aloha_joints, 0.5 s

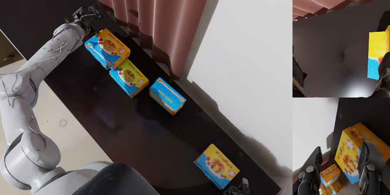R joints -88 -62 88 -99 17 42 15, 468 -287 125, 70 22 -68, -65 -21 -73, 60. L joints 63 -30 -63 -55 56 -6 -23, 478 708 171, 63 41 -66, 0 -85 -52, 120. Camera 200 7 1344, 18 20 -96, 74 -67 0
[1.103, -0.528, -1.094, -0.954, 0.971, -0.099, -0.393, 0.99, -1.533, -1.078, 1.533, -1.726, 0.296, 0.729, 0.254, 0.50]

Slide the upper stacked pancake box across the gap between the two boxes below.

[1.224, -0.490, -1.118, -1.193, 0.927, 0.047, -0.490, 1.00, -1.533, -1.078, 1.533, -1.726, 0.296, 0.729, 0.254, 0.50]
